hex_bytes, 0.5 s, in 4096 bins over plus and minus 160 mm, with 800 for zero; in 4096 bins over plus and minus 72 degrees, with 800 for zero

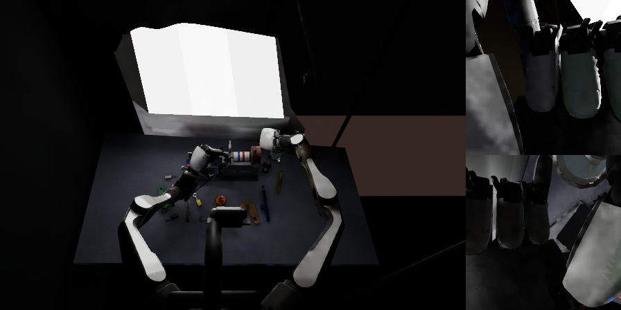R 223 1057 785, 23 96 15, 83 -12 -54, 61, tips 28 116 71, 31 32 78, 19 75 5, 35 73 -7, 50 72 -24. L -9 977 650, 98 -12 -13, -1 -77 64, 17, tips 39 -99 65, 37 -55 68, 19 -76 8, 34 -73 -5, 46 -74 -24. Camera 1137, 1 82 57, 100 -2 0

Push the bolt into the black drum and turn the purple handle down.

8008008008008008004BC8008008008008008008008008008008008008008008007EB8028178017FF7FAB4C7FF7E1806800800800800800800800800800800800800
